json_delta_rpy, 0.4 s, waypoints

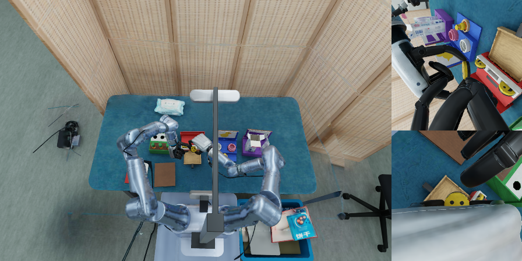R 390 55 139, -15 52 -84, 74 63 25, 34, tips -8 96 117, -25 122 142, -25 80 84, -39 82 69, -57 80 62. L 372 82 169, 43 -79 -44, -4 48 -88, 28, tips 26 93 114, 56 116 140, 46 80 85, 53 84 62, 67 80 48. Camera -134 30 1366, 47 1 -88, 3 -100 0

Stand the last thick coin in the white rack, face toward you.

{"right": {"position": {"x": 0.6, "y": -3.3, "z": 12.8}, "rotation": {"roll": 3.7, "pitch": 0.2, "yaw": -0.8}, "grip": 0.23, "index": {"index_x": 0.0, "index_y": -0.1, "index_z": 0.0}}, "left": {"position": {"x": 0.2, "y": -0.5, "z": -2.6}, "rotation": {"roll": 0.3, "pitch": 0.2, "yaw": 0.2}, "grip": 0.33, "thumb": {"thumb_x": -0.2, "thumb_y": 0.2, "thumb_z": -0.5}, "index": {"index_x": 0.0, "index_y": -0.1, "index_z": 0.0}}}
